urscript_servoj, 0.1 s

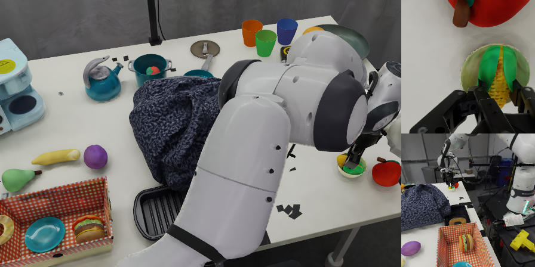R joints -38 50 -18 -90 26 135 -120, 410 -547 39, 4 6 -100, -77 64 1, 32. Camera -175 33 965, 64 -17 -75, -25 -97 0
servoj([-0.6703, 0.8707, -0.3173, -1.5781, 0.4601, 2.3540, -2.0927])
rq_move(163)

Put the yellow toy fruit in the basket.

servoj([-0.6710, 0.8704, -0.3165, -1.5787, 0.4618, 2.3549, -2.1027])
rq_move(255)
